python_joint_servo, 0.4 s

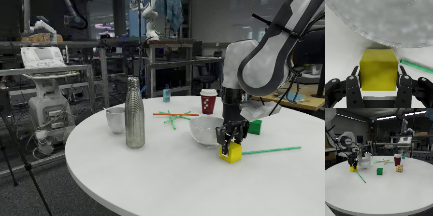R joints 0 23 10 -135 -8 158 17, 495 98 28, 0 0 -100, 1 -100 0, 51. Camera 77 622 363, 81 -51 -29, -53 -85 0
arm.servo_j([0.005, 0.397, 0.173, -2.364, -0.133, 2.757, 0.302])
arm.gripper.move(0.051)

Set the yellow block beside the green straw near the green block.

arm.servo_j([0.007, 0.393, 0.170, -2.376, -0.130, 2.764, 0.306])
arm.gripper.move(0.087)
